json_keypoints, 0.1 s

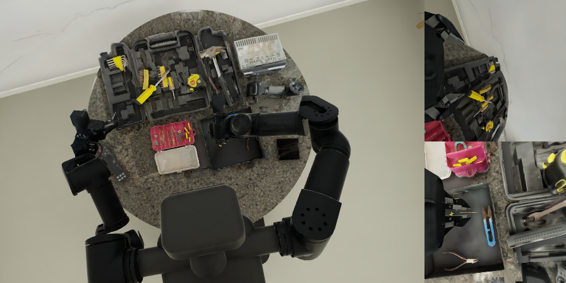R 310 -94 30, 0 1 -100, -10 -99 -1, 13. L 460 324 144, 77 -24 -59, -28 -96 2, 107. Camera 194 -41 1270, 7 -2 -100, -18 -98 0
{"right": {"points": [309.7, -95.3, 150.4, 311.7, -77.7, 30.5, 308.3, -110.8, 30.2]}, "left": {"points": [367.5, 352.6, 214.8, 442.6, 263.5, 145.4, 478.1, 385.0, 143.2]}}

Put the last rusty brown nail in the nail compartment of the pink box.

{"right": {"points": [309.2, -94.4, 137.8, 310.7, -76.5, 17.9, 307.2, -110.9, 17.7]}}
